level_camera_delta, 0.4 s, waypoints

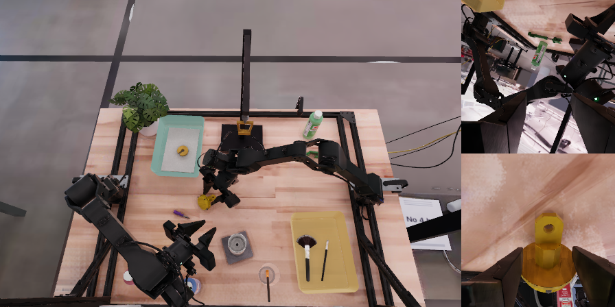R -90 994 287, -53 74 -42, 62 0 -78, 43. L -74 796 148, 65 34 68, -75 36 55, 40. Camera 1025, -1 90 43, 100 1 0

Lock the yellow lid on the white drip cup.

R493509496500500500501 L500500500500500500501
